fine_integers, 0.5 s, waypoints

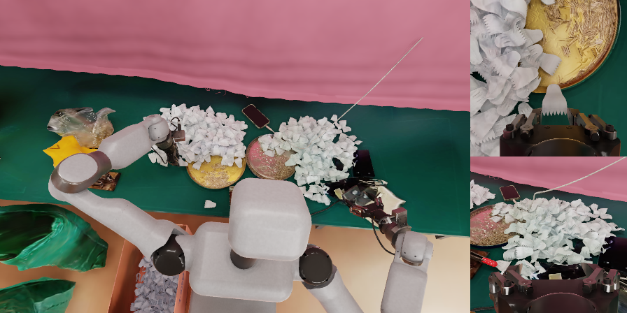R 300 -448 181, 75 31 -58, 39 -92 1, 88. L 434 313 78, 2 -13 -99, -98 -19 0, 36. Camera -116 31 1236, 46 2 -89, 8 -100 2
29989,-44769,18134,-25963,-5317,-13427,8780,43409,31298,7822,23495,-19458,1512,3585

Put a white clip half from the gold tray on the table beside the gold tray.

29989,-44769,18134,-25963,-5317,-13427,8780,43206,31820,8875,23457,-19524,1603,2884
